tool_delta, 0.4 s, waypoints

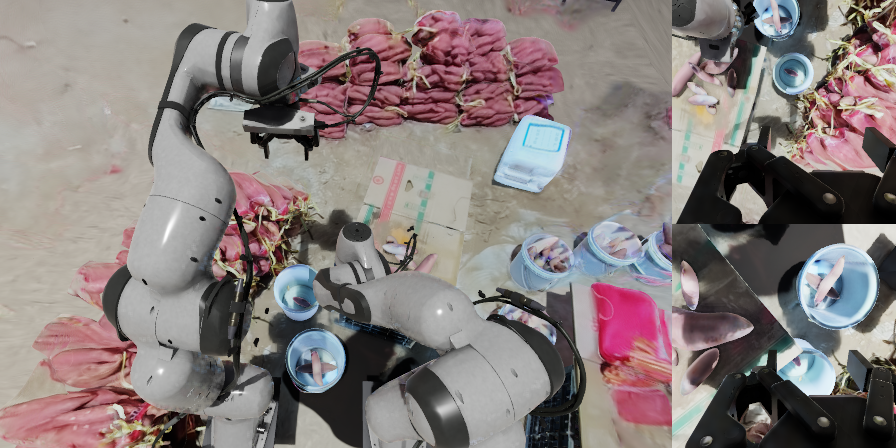R 50 1054 408, -4 100 -7, -84 -8 -54, 74. L -102 629 584, 0 100 -8, -100 0 4, 89. Camera 1547, 2 84 54, 100 -2 0

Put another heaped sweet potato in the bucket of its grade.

R491315529505488485501 L500500500500500500500
